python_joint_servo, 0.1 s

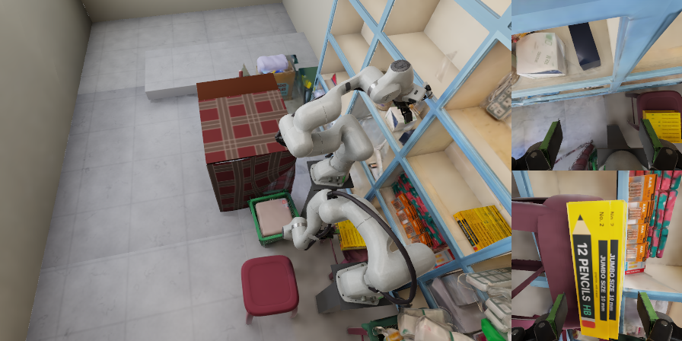R joints 108 93 16 -84 -70 85 93, -7 30 -375, 98 -4 -20, 20 1 98, 82. L joints 9 -87 7 -165 3 107 13, 246 369 291, 48 4 -88, 0 -100 -4, 88. Camera -555 -489 1264, 5 53 -85, 100 -9 0
right.servo_j([1.886, 1.631, 0.285, -1.464, -1.229, 1.492, 1.624])
right.gripper.move(0.082)
left.servo_j([0.165, -1.521, 0.119, -2.886, 0.059, 1.859, 0.221])
left.gripper.move(0.088)

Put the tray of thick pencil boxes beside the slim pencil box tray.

right.servo_j([1.962, 1.727, 0.214, -1.330, -1.180, 1.462, 1.587])
right.gripper.move(0.087)
